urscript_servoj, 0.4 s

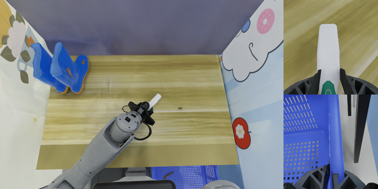R joints -151 -92 141 -84 13 -10 61, -30 -405 -71, 67 13 -73, -1 -98 -19, 2. L joints 93 -74 -49 -117 -14 58 6, 354 -73 64, 53 -47 -71, -67 -74 -1, 26. Camera 142 -8 856, 33 -3 -94, -3 -100 2
servoj([-2.6287, -1.5990, 2.4567, -1.4701, 0.2228, -0.1761, 1.0658]) # right
rq_move(248) # right
servoj([1.6276, -1.2962, -0.8488, -2.0374, -0.2474, 1.0185, 0.1068]) # left
rq_move(175) # left

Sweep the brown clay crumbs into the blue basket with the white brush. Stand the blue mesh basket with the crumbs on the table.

rq_move(255) # right
servoj([1.6258, -1.4666, -0.9251, -1.8614, -0.2811, 0.9445, 0.3065]) # left
rq_move(255) # left
